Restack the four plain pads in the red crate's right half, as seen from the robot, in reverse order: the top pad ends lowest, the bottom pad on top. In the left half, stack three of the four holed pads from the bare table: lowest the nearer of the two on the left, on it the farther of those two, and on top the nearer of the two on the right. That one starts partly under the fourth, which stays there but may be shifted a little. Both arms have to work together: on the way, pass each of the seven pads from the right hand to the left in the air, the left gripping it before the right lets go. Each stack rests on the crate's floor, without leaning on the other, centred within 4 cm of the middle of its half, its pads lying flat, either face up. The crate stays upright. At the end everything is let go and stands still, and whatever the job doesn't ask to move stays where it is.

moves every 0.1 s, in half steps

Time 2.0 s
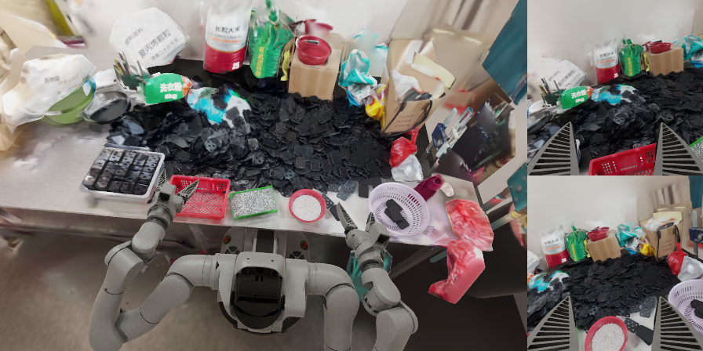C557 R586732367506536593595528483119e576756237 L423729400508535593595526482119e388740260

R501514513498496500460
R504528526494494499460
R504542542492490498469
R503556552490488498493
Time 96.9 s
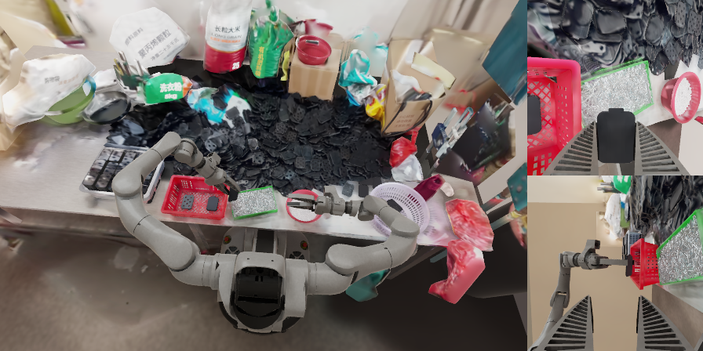C557 R531784403401501514501600500067e621734329 L464800421546588494588453492053e394689366

R508498500 L385510529518498558500e491464479
R504498501 L386520519519498554500
L404516513518498544500
L420512515518496535500
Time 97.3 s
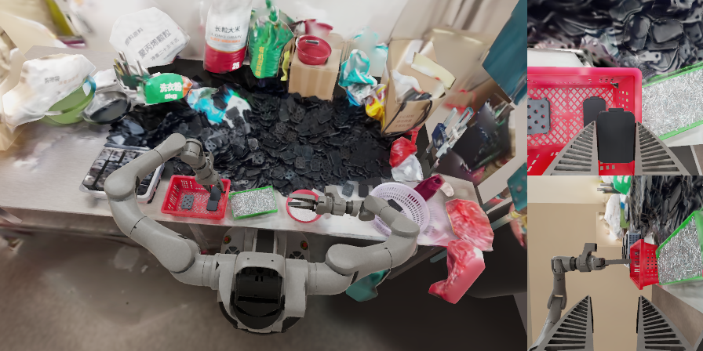C557 R531784403401501514501600500067e621735329 L442804424512599505599489490053e392684362

Re500510494 L442510510512498526500
Re500512494 L463506507508498517500e505478495
R502512492 L480502507504500509500e506480500
L498486516506502501500
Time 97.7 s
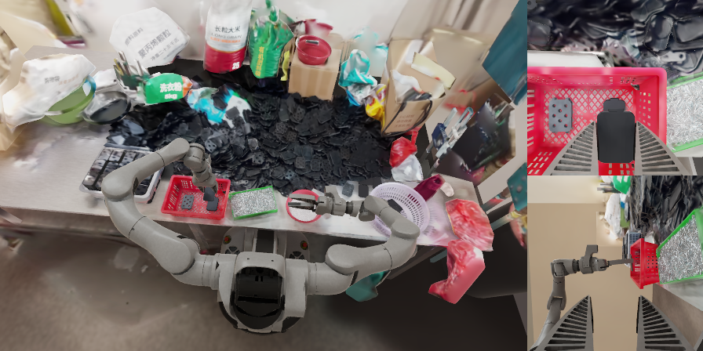C557 R531784402401501513501600500067e621736329 L436806425502600509600499491053e392682361

L498496508
L495502503
L495500503
L495500503
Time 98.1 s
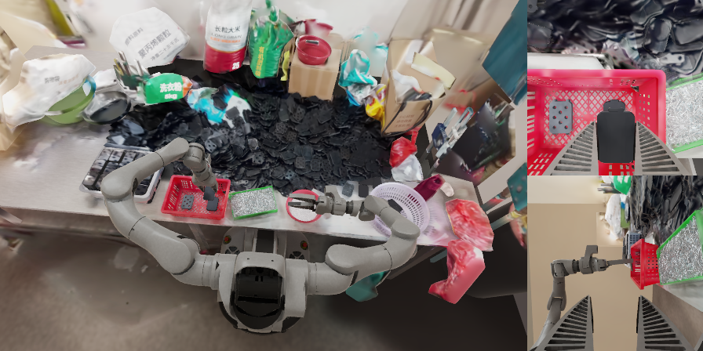C557 R531784403401501514501600500067e621736329 L436805425502599510600499491053e392682361

L498500501
hold
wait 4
L498518500496500501500
L498538500491498502500
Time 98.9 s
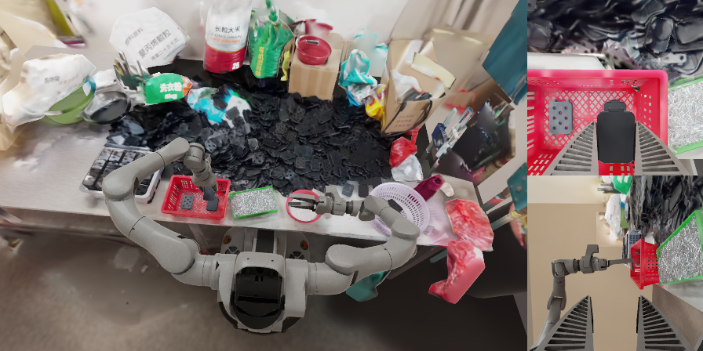C557 R531784403401501514501600500067e621736328 L435807426502600509600499491053e393683362

L498572500487500503500
L499596496483500502500e558532562
L500598494487500501500e547538551
L499586498493502502500
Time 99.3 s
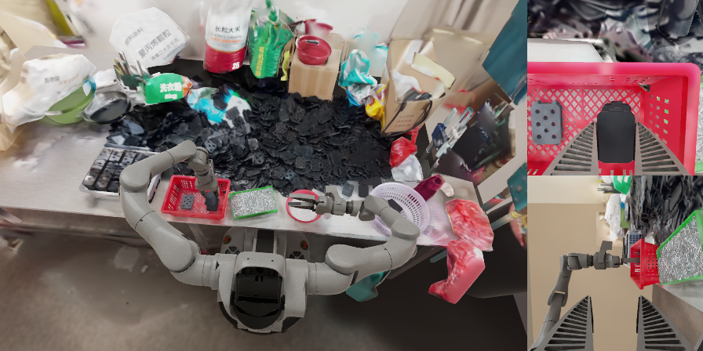C557 R531784403401501514501600500067e621736328 L435824426501600501600499491053e401688371

L501562496
L501542496
L502520500
L500508500
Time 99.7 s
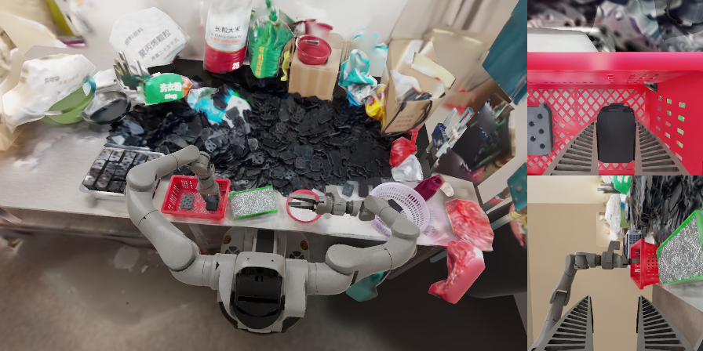C557 R531784403401501514501600500067e621736328 L435831425500600499600500490053e404692374

hold
hold
L501500502502498500519
L501500502502498500519
